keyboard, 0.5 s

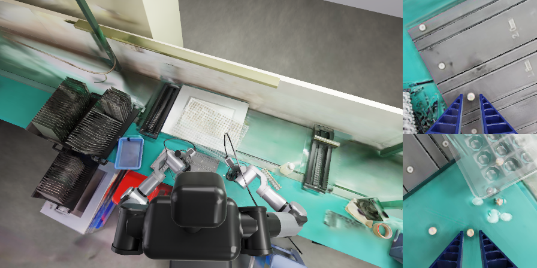R 175 1318 276, -22 92 33, 83 0 56, 22. L -110 1303 318, 21 96 20, 70 0 -71, 24. Camera 1330, -1 93 38, 100 1 0

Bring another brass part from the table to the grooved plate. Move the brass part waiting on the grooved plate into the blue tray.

R> a2 x22 L> d1 x24
